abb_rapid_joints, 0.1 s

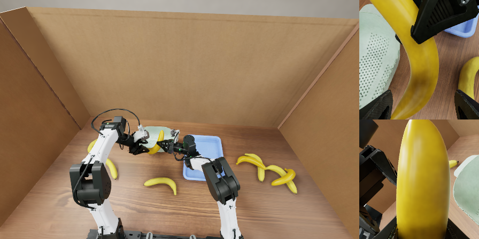R joints 28 123 71 52 -50 45, 426 111 199, 22 97 -2, 68 -17 -72, 33. L joints 6 108 96 -70 45 71, 391 177 207, 18 -70 -70, -93 -34 10, 58. Camera -49 -19 901, 69 3 -72, 6 -100 2
T_ROB_R: MoveAbsJ [27.9,123.3,70.6,51.5,-50.3,44.9], vmax, fine, tool0;
T_ROB_R: g_MoveTo 33.1;
T_ROB_L: MoveAbsJ [6.2,108.5,96.0,-70.4,45.3,71.4], vmax, fine, tool0;
T_ROB_L: g_MoveTo 58.5;

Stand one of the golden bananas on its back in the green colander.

T_ROB_R: g_MoveTo 0.0;
T_ROB_L: MoveAbsJ [6.1,108.6,95.8,-70.3,45.5,71.5], vmax, fine, tool0;
T_ROB_L: g_MoveTo 57.9;
